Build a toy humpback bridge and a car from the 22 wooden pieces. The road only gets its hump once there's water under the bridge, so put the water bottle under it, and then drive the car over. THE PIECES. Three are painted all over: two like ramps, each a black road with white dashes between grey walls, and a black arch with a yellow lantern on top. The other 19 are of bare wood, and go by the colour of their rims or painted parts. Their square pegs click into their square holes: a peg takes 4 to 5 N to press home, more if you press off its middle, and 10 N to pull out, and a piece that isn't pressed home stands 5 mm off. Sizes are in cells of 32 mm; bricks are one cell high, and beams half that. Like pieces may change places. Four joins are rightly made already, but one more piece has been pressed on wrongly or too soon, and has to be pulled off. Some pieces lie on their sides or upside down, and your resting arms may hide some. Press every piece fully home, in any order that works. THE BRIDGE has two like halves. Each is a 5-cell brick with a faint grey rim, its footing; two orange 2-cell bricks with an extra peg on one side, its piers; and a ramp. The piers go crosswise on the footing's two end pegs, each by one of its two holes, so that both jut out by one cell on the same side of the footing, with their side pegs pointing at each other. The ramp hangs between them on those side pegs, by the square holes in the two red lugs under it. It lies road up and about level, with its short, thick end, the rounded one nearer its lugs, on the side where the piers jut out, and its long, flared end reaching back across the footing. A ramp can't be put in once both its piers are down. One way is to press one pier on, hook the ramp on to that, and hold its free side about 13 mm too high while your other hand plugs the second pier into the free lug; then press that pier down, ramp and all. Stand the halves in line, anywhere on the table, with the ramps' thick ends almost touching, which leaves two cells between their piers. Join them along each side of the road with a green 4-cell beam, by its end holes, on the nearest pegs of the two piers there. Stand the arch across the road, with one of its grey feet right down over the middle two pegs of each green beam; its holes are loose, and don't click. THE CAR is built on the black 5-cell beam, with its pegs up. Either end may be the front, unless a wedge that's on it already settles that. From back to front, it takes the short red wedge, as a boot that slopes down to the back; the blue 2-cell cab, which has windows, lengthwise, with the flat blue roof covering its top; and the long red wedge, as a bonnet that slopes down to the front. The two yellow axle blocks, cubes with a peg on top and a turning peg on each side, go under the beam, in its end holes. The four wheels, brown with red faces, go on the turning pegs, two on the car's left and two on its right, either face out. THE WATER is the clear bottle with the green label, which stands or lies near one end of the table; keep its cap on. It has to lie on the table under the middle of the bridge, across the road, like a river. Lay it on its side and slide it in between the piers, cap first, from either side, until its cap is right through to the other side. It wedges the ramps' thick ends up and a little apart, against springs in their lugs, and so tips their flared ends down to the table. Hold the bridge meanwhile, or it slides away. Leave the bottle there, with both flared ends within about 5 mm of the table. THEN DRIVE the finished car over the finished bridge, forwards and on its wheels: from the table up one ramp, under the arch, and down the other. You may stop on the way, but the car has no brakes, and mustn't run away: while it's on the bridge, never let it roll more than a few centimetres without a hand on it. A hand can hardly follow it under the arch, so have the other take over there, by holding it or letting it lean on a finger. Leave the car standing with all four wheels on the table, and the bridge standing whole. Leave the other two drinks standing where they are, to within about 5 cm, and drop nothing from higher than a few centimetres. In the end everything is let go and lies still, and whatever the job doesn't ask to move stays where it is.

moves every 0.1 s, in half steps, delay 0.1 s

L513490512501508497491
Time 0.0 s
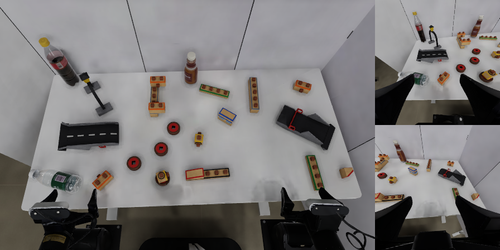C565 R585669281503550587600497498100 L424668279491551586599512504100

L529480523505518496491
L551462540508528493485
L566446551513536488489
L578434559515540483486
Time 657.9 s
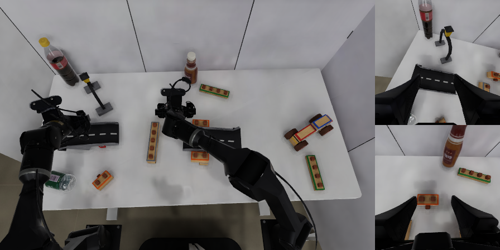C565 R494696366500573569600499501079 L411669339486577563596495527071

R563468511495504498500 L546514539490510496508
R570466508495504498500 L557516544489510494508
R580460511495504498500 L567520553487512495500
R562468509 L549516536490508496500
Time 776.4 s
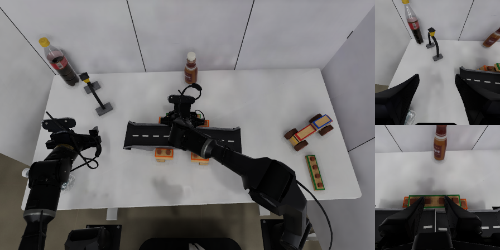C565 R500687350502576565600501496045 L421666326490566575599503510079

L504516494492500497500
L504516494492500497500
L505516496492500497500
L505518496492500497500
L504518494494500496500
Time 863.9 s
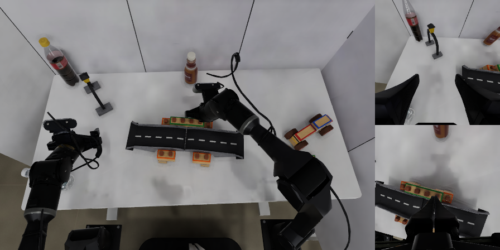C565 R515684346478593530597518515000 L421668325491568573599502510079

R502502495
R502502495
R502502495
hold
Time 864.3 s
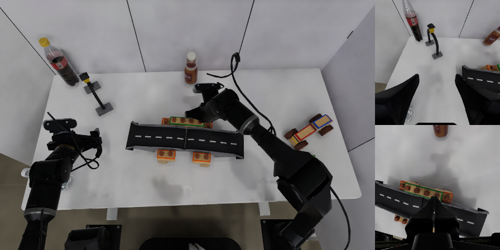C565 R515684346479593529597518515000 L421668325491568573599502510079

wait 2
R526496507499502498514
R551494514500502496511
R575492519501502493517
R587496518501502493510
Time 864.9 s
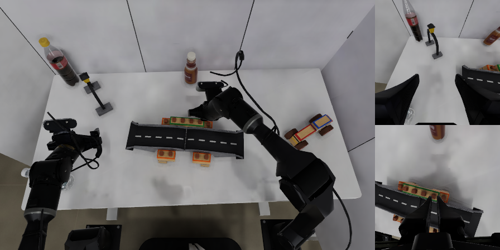C565 R519682347480593530598517514013 L421668325491568573599502510079

R583500514499502492506
R584502509499502492512
R585502507499502492512
R586502504499500492506
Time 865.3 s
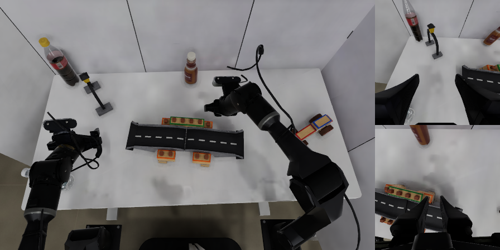C565 R533680350484593532598513513029 L421668325491568573599502510079

R589506501497500493511
R589510496494502491511
R588514492493502492506
R586516489493502492512
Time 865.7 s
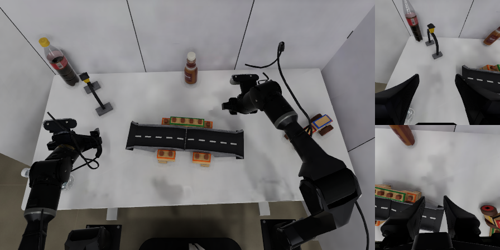C565 R548680352489594533599507511042 L421668325491568573599502510079

R585518485493502492512
R584520483491502493506
R583522477491502493500
R582522473491500495500
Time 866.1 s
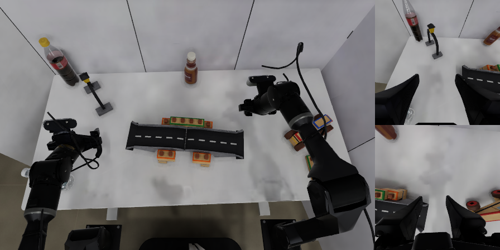C565 R563681350495595530599503510053 L421668325491568573599502510079

R581522471491500495500
R578520468490502496500
R576520465490502496500
R575522461490502497500
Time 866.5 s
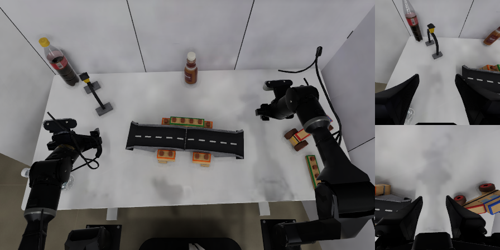C565 R578683346499596527600499509053 L421668325491568573599502510079

R574522455490502497500
R572522453488502498500
R569522452488502498500
R567522447488502498500
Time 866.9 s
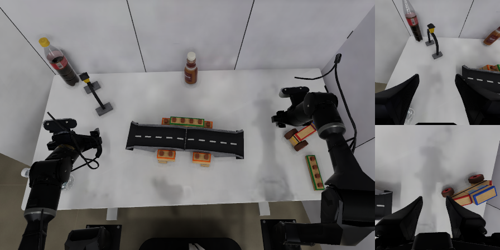C565 R591685340503597523600496507053 L421668325491568573599502510079

R565524441489502500500
R561524438489500500500
R556526436487500501500
R553528433488502503500
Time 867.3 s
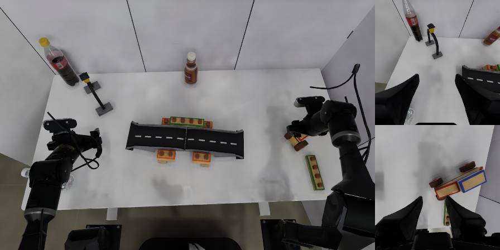C565 R603687331505598518600494506053 L421668325491568573599502510079

R550528432486502503500
R546536432487502505500
R540540430485502506500
R534542434485502506500
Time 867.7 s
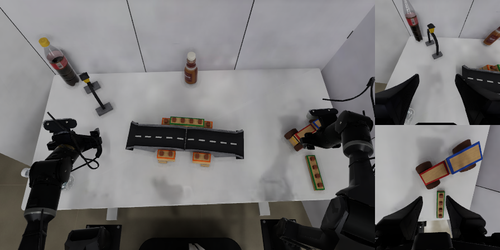C565 R613691320506599511600494505053 L421668325491568573599502510079

R526540442488502507500
R519536451490500508500
R514530460492500507500
R509526468494500507500
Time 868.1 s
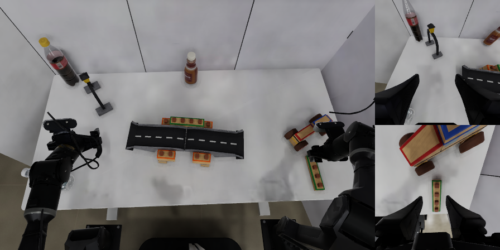C565 R618696310503600504600497505053 L421668325491568573599502510079

R502520480498502505500
R501518482498502505500
R500518485
R500518485
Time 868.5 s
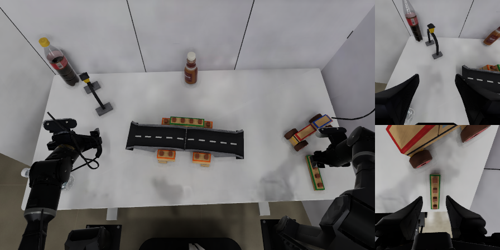C565 R619698306502600501600498505053 L421668325491568573599502510079

R498518486498502505500
R498516486
R498516486498502505500
R497514488
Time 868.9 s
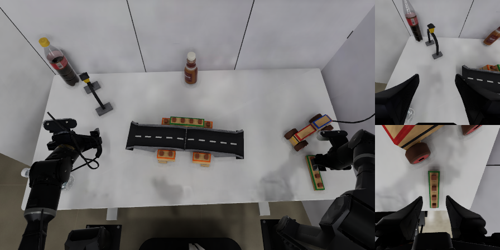C565 R620699304501600500600499505053 L421668325491568573599502510079

R495512493
R495510498
R495510498
R496508500
R494508500
R494508500
R494508500
R494508500
R494508500
R496508500
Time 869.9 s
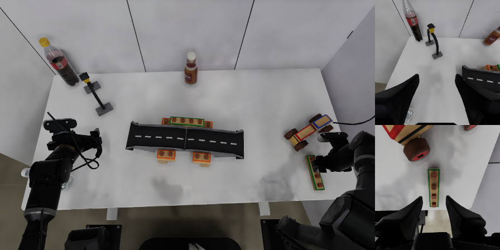C565 R620700303500600500600500505053 L421668325491568573599502510079

R497506499
R499506498
R499504498
R499504498
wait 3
R500522500
R503536501501504502500
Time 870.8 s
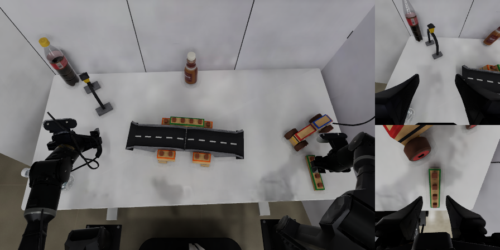C565 R620700303499600500600501504053 L421668325491568573599502510079

R503540501
R503538501
R501532502
R501528502
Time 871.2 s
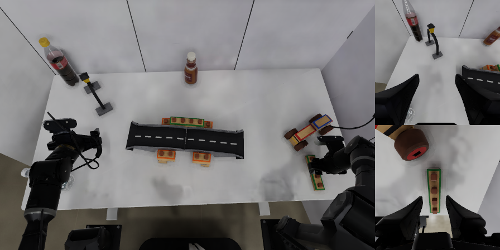C565 R620706303499600501600501503053 L421668325491568573599502510079

R501518502
R500516500
R500518500
R500520500
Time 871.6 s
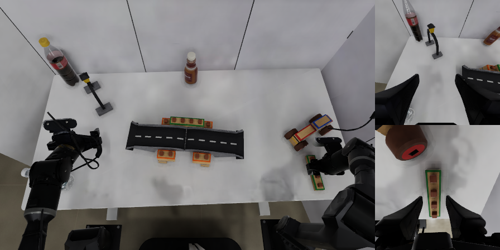C565 R620709303499600501600501503053 L421668325491568573599502510079

R500522500
R500518500
R500512500
R500506500
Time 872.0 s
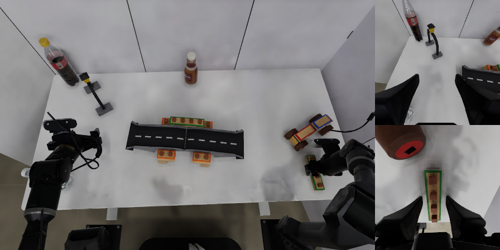C565 R620712303499600501600501503053 L421668325491568573599502510079

hold
hold
hold
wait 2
R500502500500500500466
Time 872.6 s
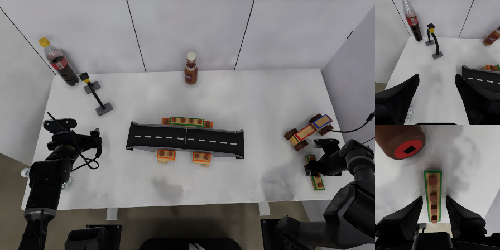C565 R620712303499600501600501503053 L421668325491568573599502510079

R500500500500500500466
R500500500500500500480
R500500500500500500489
R500500500500500500489
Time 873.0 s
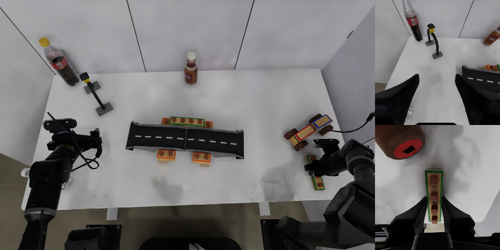C565 R620712303499600501600501503031 L421668325491568573599502510079

R499500498500500500489
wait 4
R497476499
R495450498499500498490
R492414497506500493490
R491390499513498488490
R473396509516492487490
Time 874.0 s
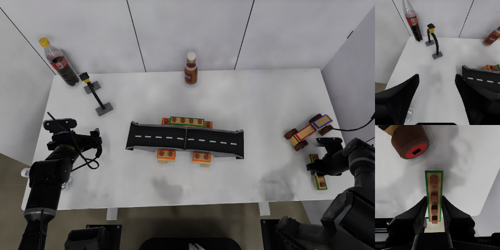C565 R619705302500600502600500503031 L421668325491568573599502510079

R453412517514484488490
R434442525510476494490
R426464530505472496490
R430478531503472497490
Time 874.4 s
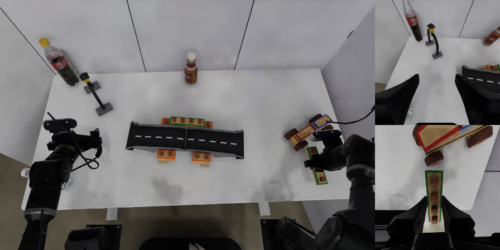C565 R611694305503599510599495512031 L421668325491568573599502510079

R427484528504472498490
R425484524504472498490
R424486520503472497490
R421488513503472497490
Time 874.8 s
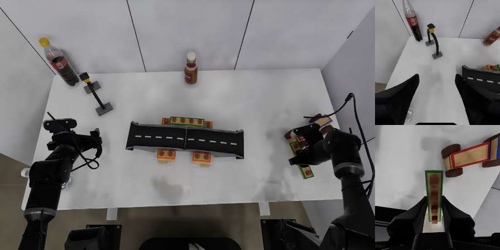C565 R598693309501599511596496529031 L421668325491568573599502510079

R419490507501470497490
R424490503502472499490
R422492495502470499490
R420492489502470499490
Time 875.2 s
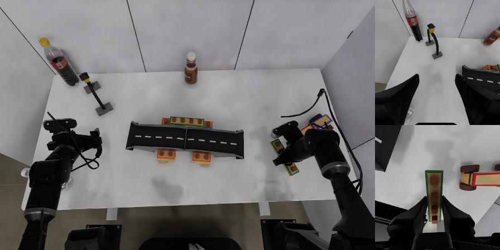C565 R584692311499599512589496545031 L421668325491568573599502510079

R423492486502472499490
R423492480501472497490
R423492475501470497490
R429494473502472499490
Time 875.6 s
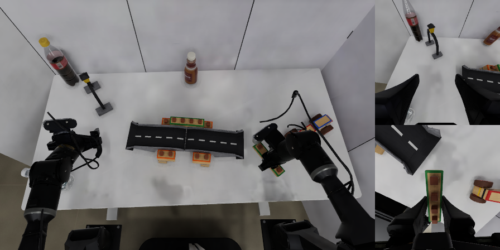C565 R570692309496599512580496560031 L421668325491568573599502510079

R431494468502470499490
R430492461502470499490
R435492462502472499490
R438496458502472499490
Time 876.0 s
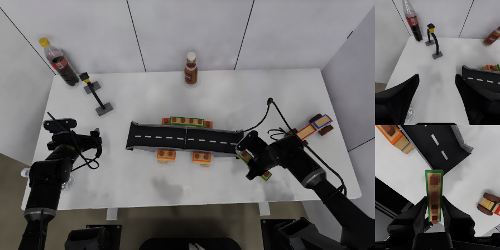C565 R558692304493599511568497573031 L421668325491568573599502510079

R436500455501470497490
R449500460501474497490
R461524468497480493490
R471548475493486488490
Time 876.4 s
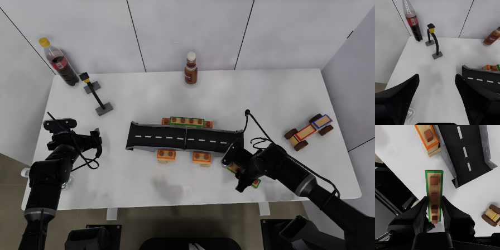C565 R548692297491599509555497583031 L421668325491568573599502510079

R481544486494490490490
R490544496494496491490
R496540502494498491490
R498540501496498491490
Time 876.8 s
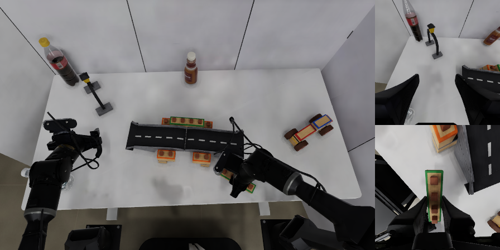C565 R545700294496600503551499586031 L421668325491568573599502510079

R501536502496498491490
R501524502498498494490
R500520504
R500516504
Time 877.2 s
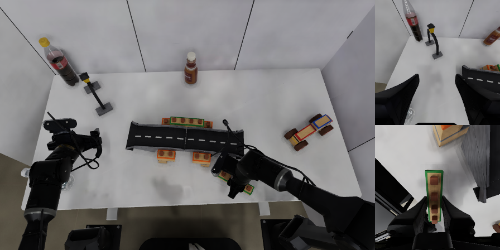C565 R545705293500600500551500586031 L421668325491568573599502510079

R499518503
R500518504
R500518504
R500516504
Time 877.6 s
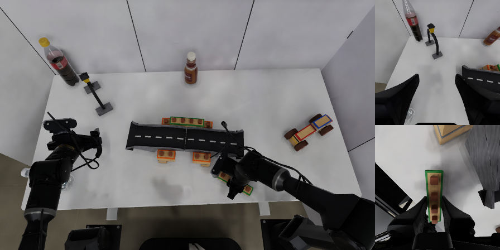C565 R545708293500600499551501586031 L421668325491568573599502510079

R500510504
R500504504
R500500504
R502500504
